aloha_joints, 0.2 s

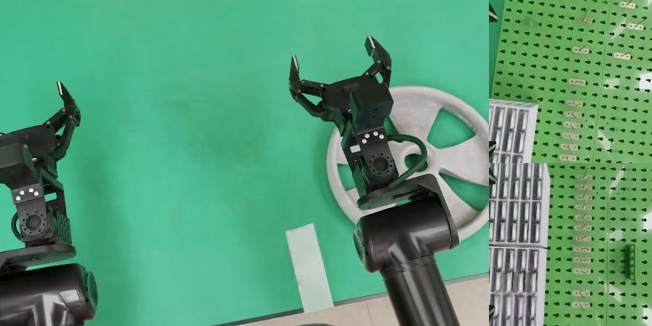R joints -12 -7 9 -85 -7 0 -1, 655 -190 247, 99 12 10, 12 -99 2, 107. L joints -9 3 -1 -90 9 1 5, 641 254 260, 99 8 13, 6 -99 11, 107. Camera 27 32 1233, 42 -7 -91, -15 -99 0
[-0.154, 0.046, -0.011, -1.576, 0.151, 0.024, 0.090, 1.00, -0.207, -0.119, 0.152, -1.483, -0.124, -0.007, -0.023, 1.00]

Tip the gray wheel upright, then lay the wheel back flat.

[-0.154, 0.046, -0.011, -1.576, 0.151, 0.024, 0.090, 1.00, -0.171, -0.148, 0.146, -1.559, -0.130, 0.064, -0.005, 0.63]
